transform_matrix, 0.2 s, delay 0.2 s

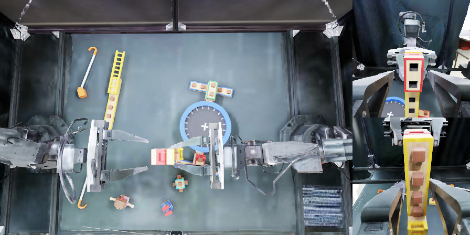R -27 -1 306, -1 100 0, 100 1 0, 31. L -23 69 347, 0 -100 1, -100 0 2, 49. Camera 0 -7 853, 11 1 -99, 0 -100 -1
right matrix: -0.003 1.000 -0.013 -0.027 0.004 0.013 1.000 -0.001 1.000 0.003 -0.004 0.306; gripper: 0.031
left matrix: 0.019 -1.000 -0.001 -0.023 0.012 0.001 -1.000 0.069 1.000 0.019 0.012 0.347; gripper: 0.049

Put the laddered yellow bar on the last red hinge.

right gripper: 0.000
left matrix: 0.017 -1.000 -0.010 -0.026 -0.003 0.010 -1.000 0.087 1.000 0.017 -0.003 0.341; gripper: 0.050
